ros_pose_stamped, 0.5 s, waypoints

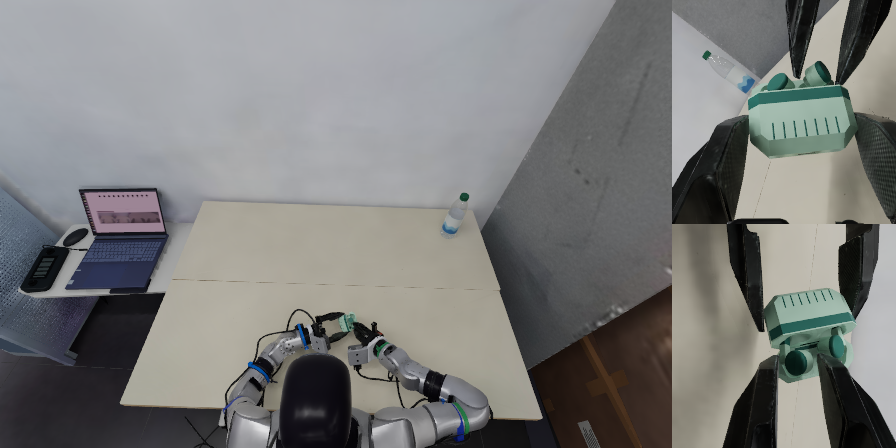R 288 -89 88, 68 55 -48, 50 13 85, 19. L 305 -51 82, 35 -94 -1, -62 -22 -75, 54. Camera -78 -17 1008, 65 -1 -76, 1 -100 2
right_pose: {position: {x: 0.2882, y: -0.0888, z: 0.0885}, orientation: {x: 0.453, y: 0.732, z: 0.481, w: 0.166}}
right_gripper: {position: 0.0186}
left_pose: {position: {x: 0.3050, y: -0.0513, z: 0.0817}, orientation: {x: 0.363, y: -0.612, z: 0.691, w: 0.125}}
left_gripper: {position: 0.0538}

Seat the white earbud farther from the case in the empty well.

right_pose: {position: {x: 0.2893, y: -0.0801, z: 0.0869}, orientation: {x: 0.452, y: 0.733, z: 0.480, w: 0.166}}
right_gripper: {position: 0.0112}
left_pose: {position: {x: 0.3057, y: -0.0509, z: 0.0819}, orientation: {x: 0.363, y: -0.612, z: 0.691, w: 0.125}}
left_gripper: {position: 0.0132}
